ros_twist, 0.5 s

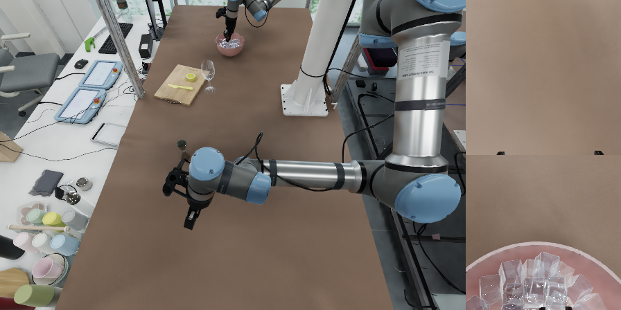R 472 -506 87, 15 -8 -99, -44 -90 0, 22. L 505 823 262, 21 1 -98, -25 -97 -6, 88. Camera 373 1104 1015, 2 -56 -83, -100 -4 0

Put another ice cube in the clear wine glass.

right_twist: {linear: {x: 0.004, y: 0.020, z: 0.114}, angular: {x: 0.01, y: 0.01, z: 0.00}}
right_gripper: {position: 0.000}
left_twist: {linear: {x: 0.000, y: 0.000, z: 0.000}, angular: {x: 0.00, y: 0.00, z: 0.00}}
left_gripper: {position: 0.088}
